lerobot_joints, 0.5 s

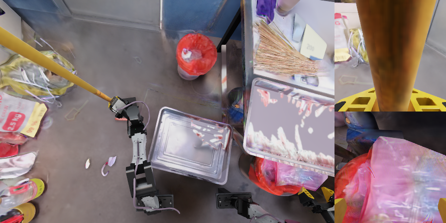R joints -97 94 82 -87 -56 -101, 105 -512 413, 84 -2 -54, -2 -100 1, 94. L joints 11 124 79 34 -41 -13, 546 451 359, 59 79 -13, 81 -59 9, 22. Camera 306 201 1170, 22 -5 -97, -1 -100 5
{"right_j1.pos": -96.9, "right_j2.pos": 93.8, "right_j3.pos": 82.4, "right_j4.pos": -86.8, "right_j5.pos": -56.3, "right_j6.pos": -100.5, "right_grip.pos": 100, "left_j1.pos": 11.1, "left_j2.pos": 123.9, "left_j3.pos": 79.1, "left_j4.pos": 33.9, "left_j5.pos": -41.5, "left_j6.pos": -12.8, "left_grip.pos": 23}

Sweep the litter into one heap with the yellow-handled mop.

{"right_j1.pos": -96.9, "right_j2.pos": 93.8, "right_j3.pos": 82.4, "right_j4.pos": -86.8, "right_j5.pos": -56.3, "right_j6.pos": -100.5, "right_grip.pos": 100, "left_j1.pos": 10.6, "left_j2.pos": 124.6, "left_j3.pos": 79.8, "left_j4.pos": 33.5, "left_j5.pos": -41.9, "left_j6.pos": -13.0, "left_grip.pos": 0}
